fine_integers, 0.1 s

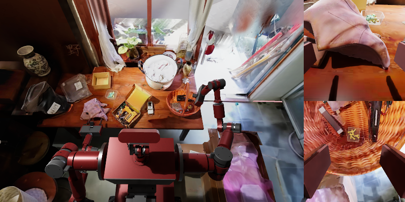R 553 -415 161, 16 11 -98, 94 -33 11, 58. L 392 414 83, 93 -1 -37, 0 -100 3, 92. Camera -160 -45 1350, 51 0 -86, 1 -100 1
55259,-41456,16110,25469,18126,3062,5777,39151,41374,8257,25779,320,17552,9156

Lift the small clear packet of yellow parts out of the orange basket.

55846,-41354,15519,25186,18455,2594,5284,39146,41373,8252,25793,303,17543,9156
